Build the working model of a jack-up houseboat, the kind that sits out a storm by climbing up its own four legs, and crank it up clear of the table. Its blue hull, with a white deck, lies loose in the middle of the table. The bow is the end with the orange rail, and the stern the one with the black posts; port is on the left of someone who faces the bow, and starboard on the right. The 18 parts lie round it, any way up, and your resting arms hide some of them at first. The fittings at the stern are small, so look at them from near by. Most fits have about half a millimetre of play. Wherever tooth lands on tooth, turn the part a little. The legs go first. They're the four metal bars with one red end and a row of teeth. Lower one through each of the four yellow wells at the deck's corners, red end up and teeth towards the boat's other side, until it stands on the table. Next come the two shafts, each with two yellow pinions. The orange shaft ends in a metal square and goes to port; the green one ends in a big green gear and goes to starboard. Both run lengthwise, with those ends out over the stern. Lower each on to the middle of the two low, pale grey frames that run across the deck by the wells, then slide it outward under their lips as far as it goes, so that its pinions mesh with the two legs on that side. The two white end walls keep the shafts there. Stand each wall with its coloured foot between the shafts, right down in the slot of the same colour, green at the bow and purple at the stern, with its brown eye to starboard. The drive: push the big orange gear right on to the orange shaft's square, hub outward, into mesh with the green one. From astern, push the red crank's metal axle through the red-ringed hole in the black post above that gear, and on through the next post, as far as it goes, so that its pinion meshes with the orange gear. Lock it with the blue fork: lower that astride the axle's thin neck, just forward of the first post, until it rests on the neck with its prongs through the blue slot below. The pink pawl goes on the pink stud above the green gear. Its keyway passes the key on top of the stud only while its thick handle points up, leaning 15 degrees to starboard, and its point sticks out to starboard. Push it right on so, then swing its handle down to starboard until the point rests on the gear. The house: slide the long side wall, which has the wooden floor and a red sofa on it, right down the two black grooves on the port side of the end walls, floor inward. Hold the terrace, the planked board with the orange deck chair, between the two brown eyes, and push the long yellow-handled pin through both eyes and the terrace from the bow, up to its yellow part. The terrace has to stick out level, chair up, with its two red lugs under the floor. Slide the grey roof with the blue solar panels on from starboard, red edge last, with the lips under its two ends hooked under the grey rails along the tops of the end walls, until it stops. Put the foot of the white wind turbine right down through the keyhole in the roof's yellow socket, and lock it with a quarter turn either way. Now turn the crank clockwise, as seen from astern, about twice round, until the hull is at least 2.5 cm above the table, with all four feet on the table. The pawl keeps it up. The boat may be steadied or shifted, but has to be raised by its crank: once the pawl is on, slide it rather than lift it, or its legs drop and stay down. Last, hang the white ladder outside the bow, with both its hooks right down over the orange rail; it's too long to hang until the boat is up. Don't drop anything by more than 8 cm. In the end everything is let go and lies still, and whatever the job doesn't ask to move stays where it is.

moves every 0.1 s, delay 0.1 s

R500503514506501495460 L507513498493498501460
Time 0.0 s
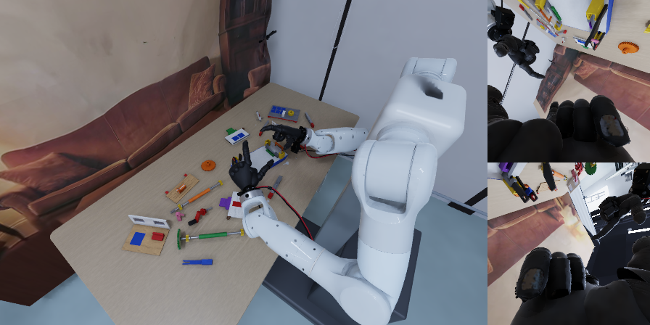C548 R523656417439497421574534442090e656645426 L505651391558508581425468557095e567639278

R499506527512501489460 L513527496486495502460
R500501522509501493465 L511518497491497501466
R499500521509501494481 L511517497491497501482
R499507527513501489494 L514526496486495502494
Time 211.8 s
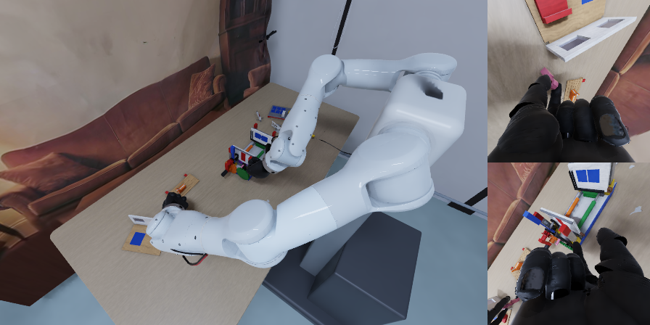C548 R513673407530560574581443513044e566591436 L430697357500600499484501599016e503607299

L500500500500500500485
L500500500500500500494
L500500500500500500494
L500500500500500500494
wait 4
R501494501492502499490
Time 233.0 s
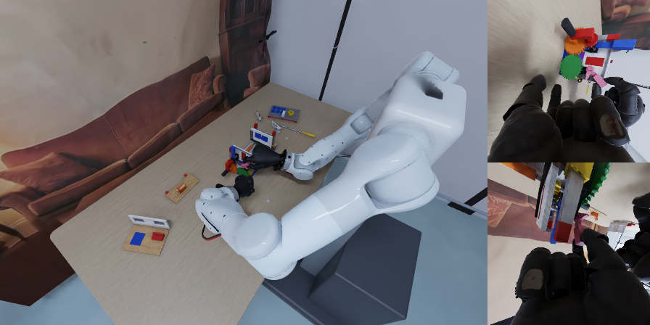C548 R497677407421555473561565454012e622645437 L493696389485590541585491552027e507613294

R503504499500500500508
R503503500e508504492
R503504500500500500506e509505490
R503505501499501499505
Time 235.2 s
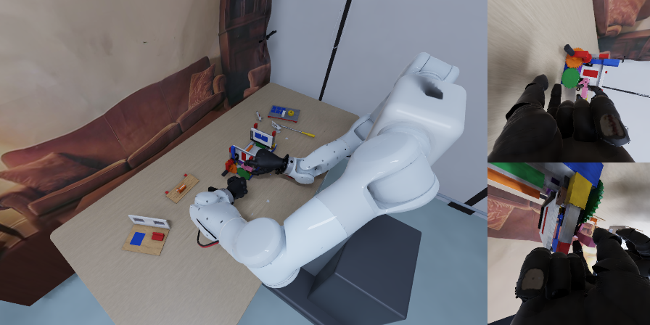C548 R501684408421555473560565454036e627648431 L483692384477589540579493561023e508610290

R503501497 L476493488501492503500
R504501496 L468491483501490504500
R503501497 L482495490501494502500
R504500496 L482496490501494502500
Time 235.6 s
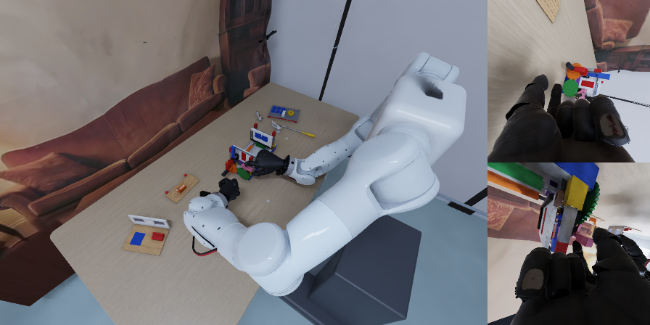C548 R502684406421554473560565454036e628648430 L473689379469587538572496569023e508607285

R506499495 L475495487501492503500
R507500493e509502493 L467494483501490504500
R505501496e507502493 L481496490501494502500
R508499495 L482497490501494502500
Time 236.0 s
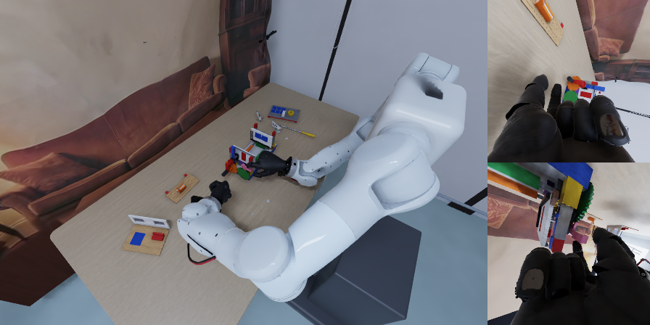C548 R504684405421554473560566455036e629648429 L464687374462585536565497576023e509606283

R512495490 L474496487501492504500
R515496487 L467496482501490504500
R510499492 L481497490501494502500
R508493498498500498508 L481498490500494502500
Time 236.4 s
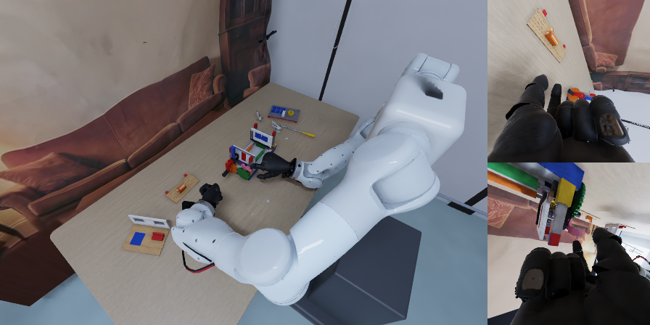C548 R508682400420554473560565454036e634648428 L453685369454583532556499583023e510605282

R509486502497500496508e516498506 L473497487501491503500
R510480501497499495500e518497506 L467497483501489504500
R506488502498500497500 L481499488500494503500
R501484510496500496500 L481499489501494503500
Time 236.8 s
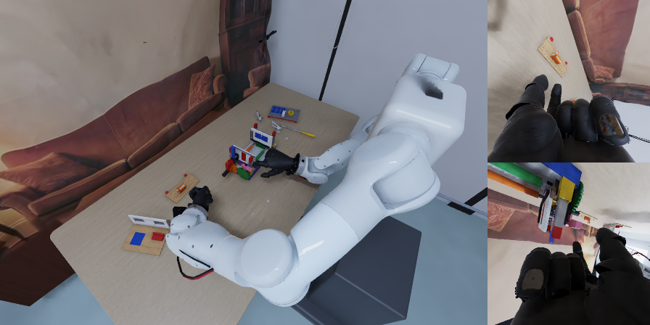C548 R511677401424557470564560452043e638647431 L443684364447580527546500589023e510605282

R499479518493500492500 L473499487501492503500
R496469524493501492500 L468499483501490504500
R496479514496500497500 L481499491501494503500
R496483513496500497500 L481500491501494502500
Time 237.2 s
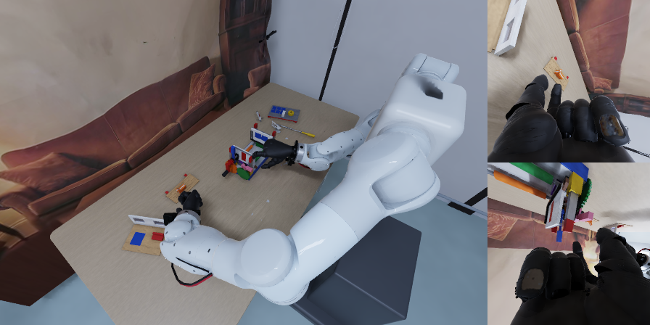C548 R510670407430562465569548447043e640645437 L434684359441577522537501593023e510606282

R498486518494500491500 L474501488501491503500
R495478524493500492500 L468501484501490504500
R496484515497500497500 L482501490501494502500e501509505
R497488515497500496500 L481502491501494502500e501510507
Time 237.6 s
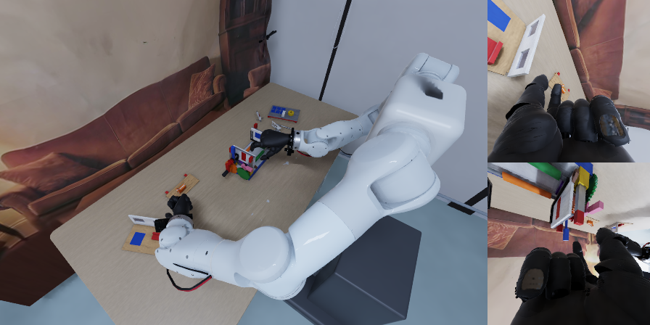C548 R509664414436566459574536443043e639642443 L423684354435574516525501597023e509608285

R498491518494500491500 L473503487502491503500
R495483526494501492500 L468504484501490504500
R497488515497501496500 L480501490501494503500
R496489520495501494500 L493499498
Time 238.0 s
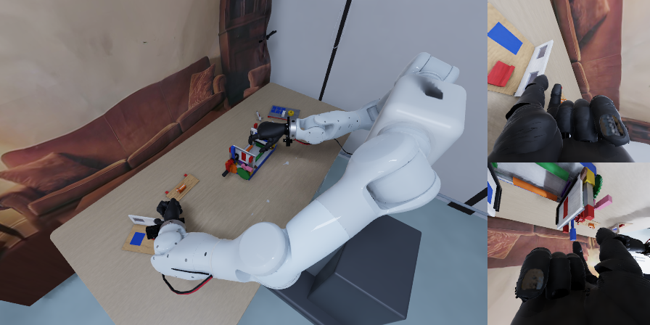C548 R508661420444569454577523441043e637640447 L414685349431572510515501599023e509612289

R496490527490500488500
R492483539490501488500
R493487537490501487500
R493492538490501487500
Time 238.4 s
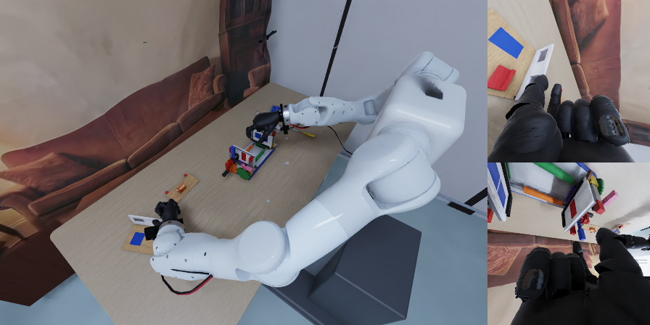C548 R507658431459570441580496440043e631636453 L413685348430571510514500599023e509612290

R493493538490501487500
R493497537490501486500
R492498536490501487500e473489507
R492503536490501487500e472489506
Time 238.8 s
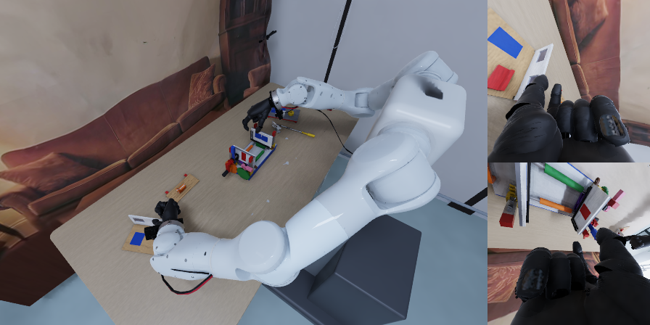C548 R505657443472567432577473442043e623632457 L413685349430571510514500599023e509612290

R493505535489502487500
R494510533490502487500
R494513529491501489500
R495512523493501491500
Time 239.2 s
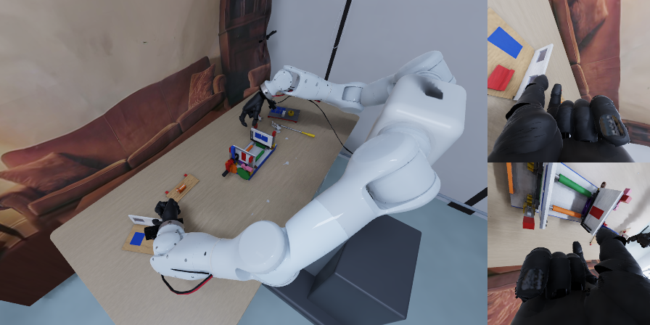C548 R503661456483560422569451447043e612627459 L413685349430571510514500599023e509612290

R497511518495501492500
R498509513496500494500
R498508510496500495500
R499506509497500496500
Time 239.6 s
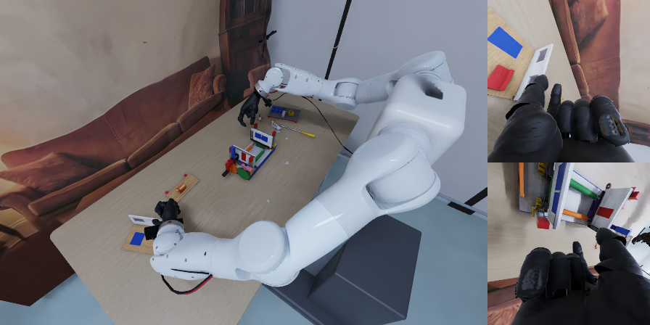C548 R501666462488555417564440451043e604623459 L413685349430571510514500599023e509612290

R499505507498500497500
R499505506498500497500
R499504505498500497500
R499504506
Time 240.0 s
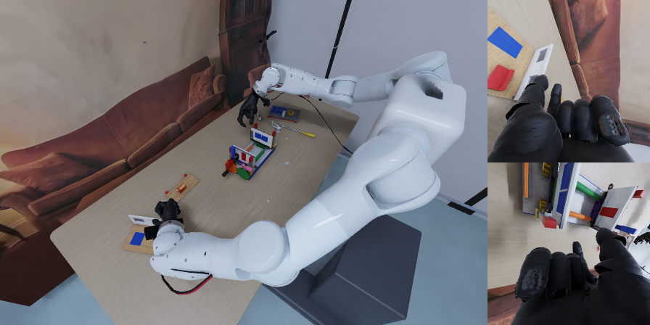C548 R501668465491552415561436454043e600620459 L413685349430571510514500599023e509612290

R499504506499500498500
R500502503
hold
hold
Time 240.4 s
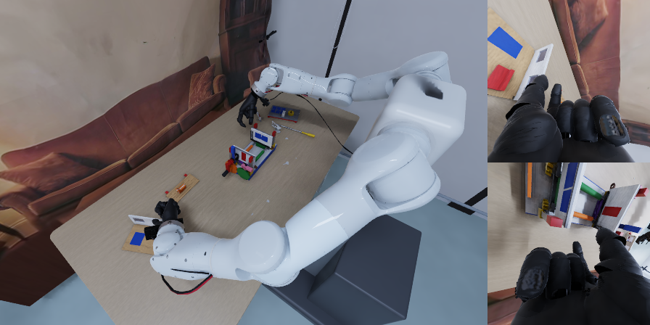C548 R501669467492551415560434454043e598619459 L413685349430571510514500599023e509613291

hold
L501509500
L502516500
L503514500
L502512498
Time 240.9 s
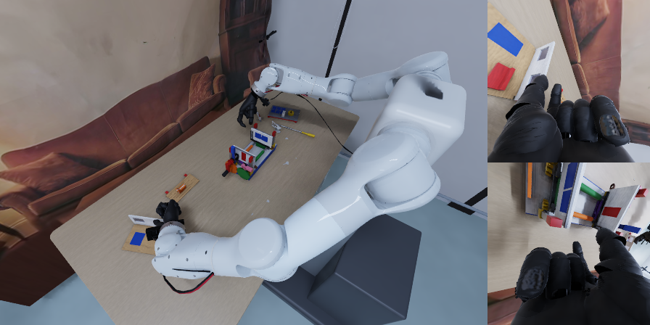C548 R501669466492552415560434454043e597619459 L414688350430571511514499599023e509614293

L502512497
L503512499
L502509498
L502509498
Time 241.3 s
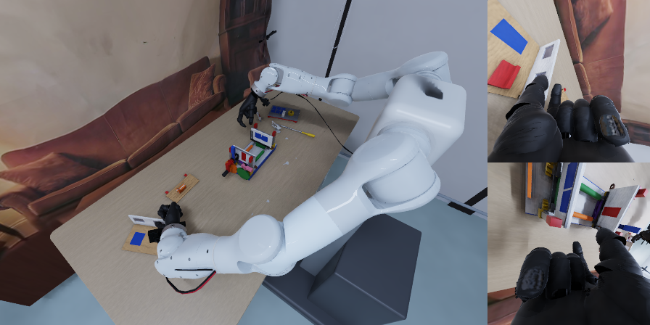C548 R501669466492552415560434454043e597619459 L414692349430571510514500599023e509617297

L502509498
L501509499
L501508499
L500504499499499500488
